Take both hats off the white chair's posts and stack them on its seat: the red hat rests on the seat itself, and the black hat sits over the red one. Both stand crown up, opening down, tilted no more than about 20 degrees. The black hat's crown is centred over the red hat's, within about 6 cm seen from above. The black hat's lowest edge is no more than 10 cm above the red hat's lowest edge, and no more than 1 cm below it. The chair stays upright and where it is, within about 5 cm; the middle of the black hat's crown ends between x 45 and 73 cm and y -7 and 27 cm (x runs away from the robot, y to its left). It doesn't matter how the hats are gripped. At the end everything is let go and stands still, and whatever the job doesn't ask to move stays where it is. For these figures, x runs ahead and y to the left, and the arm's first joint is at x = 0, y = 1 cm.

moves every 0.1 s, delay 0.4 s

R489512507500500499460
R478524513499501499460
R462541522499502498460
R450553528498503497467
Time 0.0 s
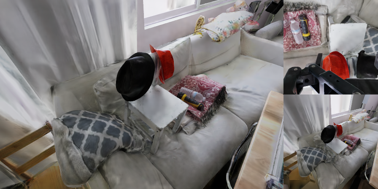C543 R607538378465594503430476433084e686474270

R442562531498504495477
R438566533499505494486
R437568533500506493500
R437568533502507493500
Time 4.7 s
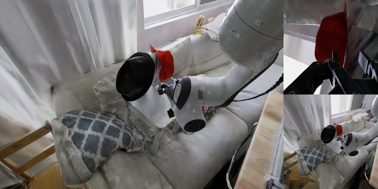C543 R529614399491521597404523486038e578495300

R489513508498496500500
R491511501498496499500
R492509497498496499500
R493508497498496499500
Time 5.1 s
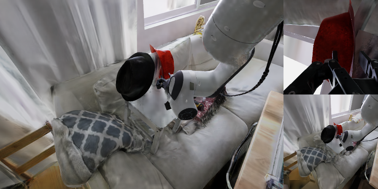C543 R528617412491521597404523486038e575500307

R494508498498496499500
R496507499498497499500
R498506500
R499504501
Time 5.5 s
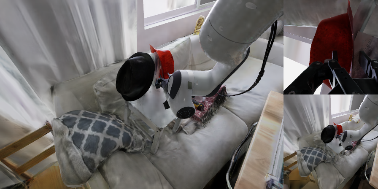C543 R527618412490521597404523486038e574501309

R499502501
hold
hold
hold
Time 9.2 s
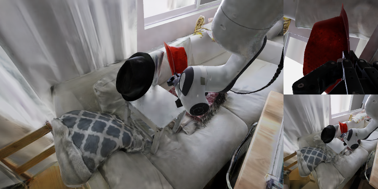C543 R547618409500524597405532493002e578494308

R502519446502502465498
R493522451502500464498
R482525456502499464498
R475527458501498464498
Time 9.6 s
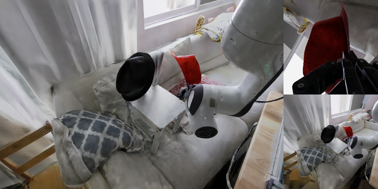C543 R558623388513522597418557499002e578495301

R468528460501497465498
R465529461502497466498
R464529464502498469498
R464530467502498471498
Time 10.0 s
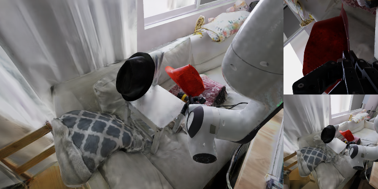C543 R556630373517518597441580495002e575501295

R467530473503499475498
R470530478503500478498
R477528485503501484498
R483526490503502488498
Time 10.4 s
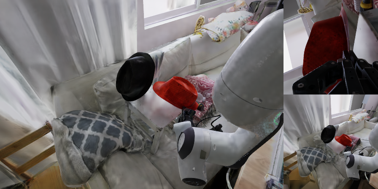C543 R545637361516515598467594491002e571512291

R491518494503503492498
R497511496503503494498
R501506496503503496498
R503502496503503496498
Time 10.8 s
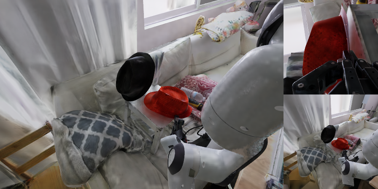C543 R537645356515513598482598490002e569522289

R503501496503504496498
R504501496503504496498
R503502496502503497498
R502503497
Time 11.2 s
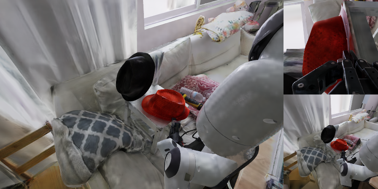C543 R535647356514512598484598491002e568527288

R501502498
hold
hold
hold
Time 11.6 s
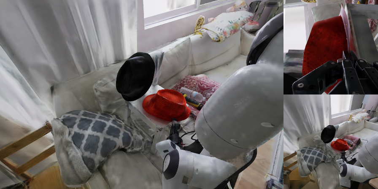C543 R536647355518509598487599493002e568528288

hold
hold
R501498500500500500540
R501498500500500500540
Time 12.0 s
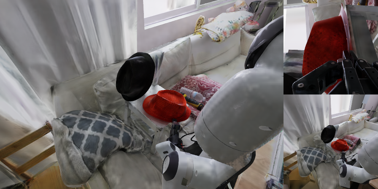C543 R536648355518509598487599494002e568530288

R500499500499500500537
R500499500499500501528
R500499500499500501519
R500499500499500501510
hold
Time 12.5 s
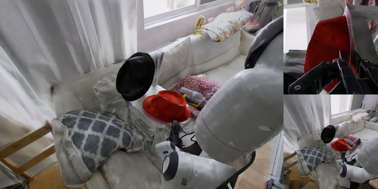C543 R536648355518508598487599494023e568530288

hold
hold
R502501500
R502501501
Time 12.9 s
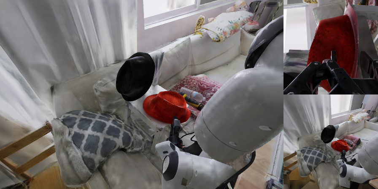C543 R536647355518508598487599494042e568529288

R502502501
R501502500
R501502500
hold
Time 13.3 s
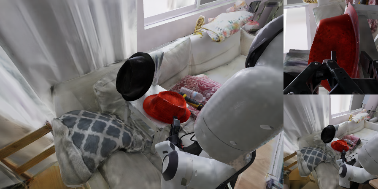C543 R536647355518508598487599494042e568529288

hold
R498500493
R497499486
R495495475
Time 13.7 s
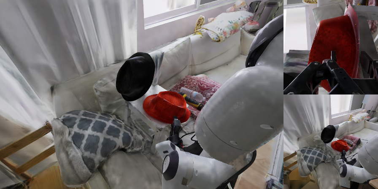C543 R536647355518509598487599494042e568529288

R493491466500499499500
R494472470499495497500
R496454479500491495500
R499437498502485491500
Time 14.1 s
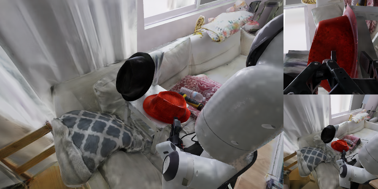C543 R536648353518511598486599492042e568527287

R500427514503478487500
R500430526505474484500
R501436532506473482500
R500446534507473481500
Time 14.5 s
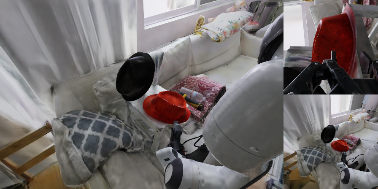C543 R534640345513512598488599489042e571519285

R497453532509472481500
R493460530510473480500
R490464529511473480500
R487468527512474480500
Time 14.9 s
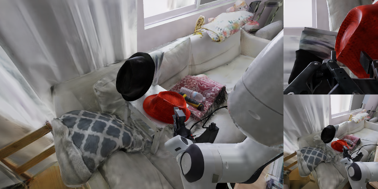C543 R534622354490506599504600494042e576503286

R484471527513474480500
R482474526514475480500
R480477525515476480500
R478480524516476481500
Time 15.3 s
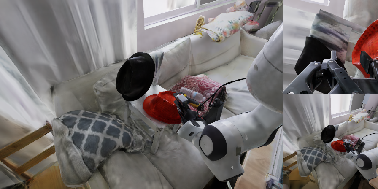C543 R535612366466500594522597508042e580495288

R476482523517476481500
R474484522518477482500
R472486521519477482500
R471490518519478484500
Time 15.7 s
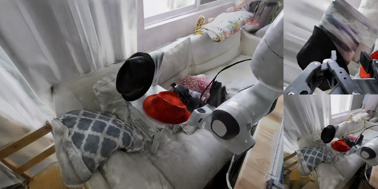C543 R533607376446498584536590526042e581492290

R470493515519479485500
R471496511517481488500
R470497507516482489500
R471497501513485493500e487528483
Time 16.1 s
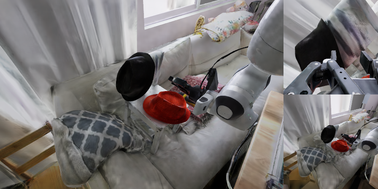C543 R531603385431500572545578544042e581492292

R472497497510488497500e489524483
R472497493508490499500
R473498491506491500500
R474496493505492501500
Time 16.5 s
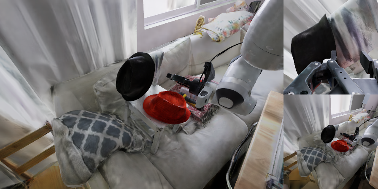C543 R530603391423502564549567556042e579495292

R476495495505493501500
R480496496504494501500
R487498498503496500500
R493500499501497500500
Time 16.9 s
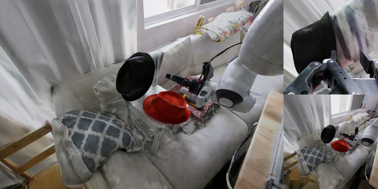C543 R529603390421501562548564560042e577498290

hold
hold
R502499500
R502499500
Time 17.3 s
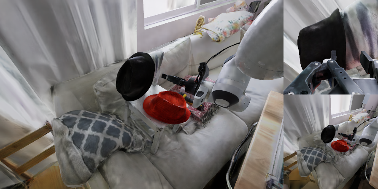C543 R523602390418498557544562565042e577500289

R502499500
R491499507
R481499515
R470499523
R463502530e490520505
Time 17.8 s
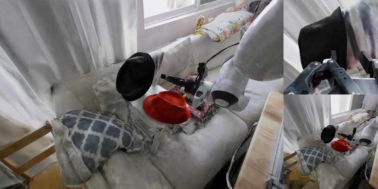C543 R523603390418498557544562565042e576500289

R466505530e489524501
R470508526
R480511515
R488512509
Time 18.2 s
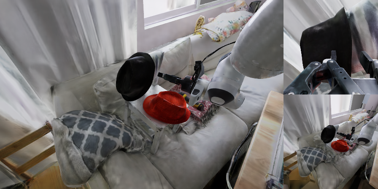C543 R517600393417497556542562566042e575502290

R495511506
R498509505
R499507505
R499506504
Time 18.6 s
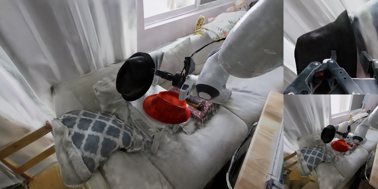C543 R510600398417496556542562566042e574505290

R499505504
R499503503
R500502502
hold
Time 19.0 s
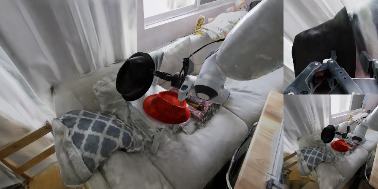C543 R509601399417498556543562566042e573507290

hold
hold
hold
hold
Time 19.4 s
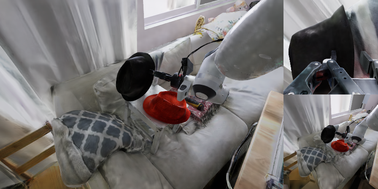C543 R509602400418499557544562565042e573507290

R500500499501500501460
R500500499501500501460
R500500499501500501461
R500500499501500501471
R500499499500500501480
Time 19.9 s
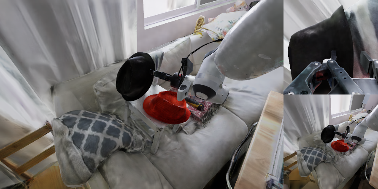C543 R509602400418499557544562565039e573507290

R501499500501500501484
R501499500501500501485
R500499500501500501485
R500499500500500500486
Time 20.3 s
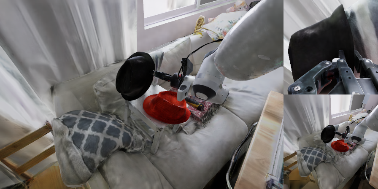C543 R509602400418499557544562565015e573507290

hold
hold
hold
hold
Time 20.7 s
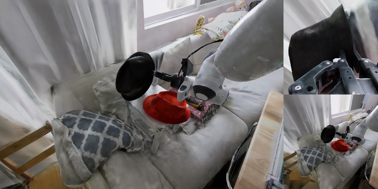C543 R509603400418498557543562565014e573507290

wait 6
R497491496500503502490
R494483492499505505490
R490472485498509509490
R486461480498512512490e517471483
R483449474497516515490e523462482
R481444470496518516489
R484442465496519518492
R488441462496519520494
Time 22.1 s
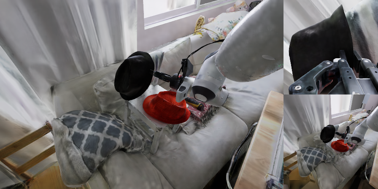C543 R507598397421493560542566563011e575504288

R500447463498517522500
R510453464501514524500
R522461466504513526500
R529468467506512526500e503504486
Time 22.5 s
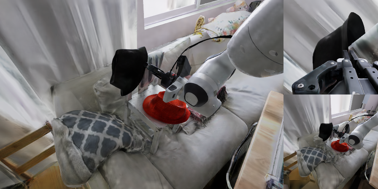C543 R500581388435480573537575554002e580496283

R535476465507511527498e500510484
R539480464507511528498
R545488462506512529498
R549495460506512529498
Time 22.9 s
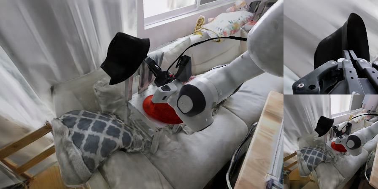C543 R503567379453465581524583550002e585491279

R554509456504513527499
R558520453503514525499
R558536455500514521499
R556546458497514517499
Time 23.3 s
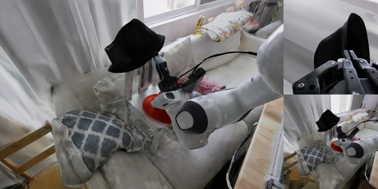C543 R515562369477452585507586550002e585493276

R549558466494513512499
R543565473491513509499
R533569483490512506499
R526574493488512504499
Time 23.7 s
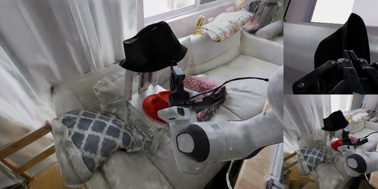C543 R532570358501454589495589546002e584498271

R517572502488511503499e478534512
R511569508488510502499
R507560510491509502499
R505552510492508501499
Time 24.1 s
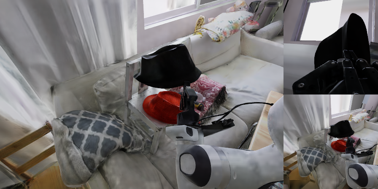C543 R542589350514466593494594535002e581504270

R505537505496506501499
R506524500499504500499
R508515496
R509511494
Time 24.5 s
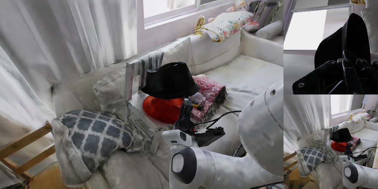C543 R542605354522479595494597523001e577510274

R510510494
R510509495
R508507496
R505504497
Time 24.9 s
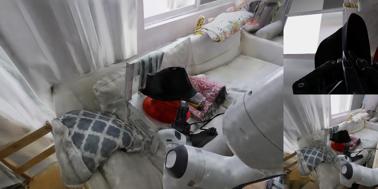C543 R541609355524481595493598521001e575514276

R502500498
R500497498
R500495499
R500494500
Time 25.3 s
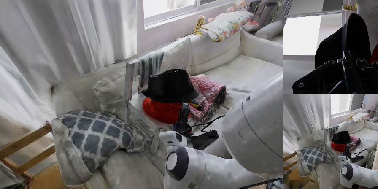C543 R544612354526481595495598521001e574515276

R500495501
R500496501
R501498501
hold
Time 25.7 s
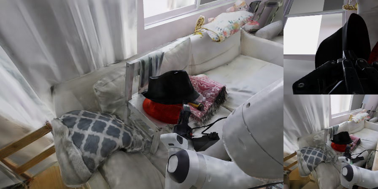C543 R544612354525480595495597522001e574517275

hold
hold
R500512501501499501499
R500524503502498503499
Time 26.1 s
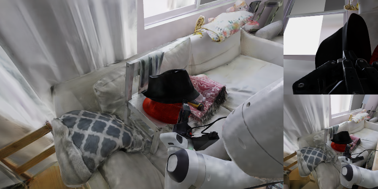C543 R544612354526479594495597523001e574518275

R499540505504497505499
R497554505505496506499
R495561505504496505499
R493563504503497504499
R493558503502498503499
R492552501
R493542501
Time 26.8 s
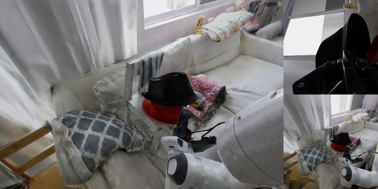C543 R544621355524476594490596527001e573526274

R494534501
R495528502
R496524502496501501499
R496522502495500500499
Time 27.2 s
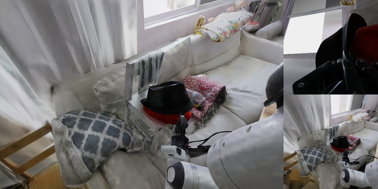C543 R543633355522473594488595530001e572540274

R497520502495500500499
R497520502495500500499
R497519502495500500499
R498519502495500500499
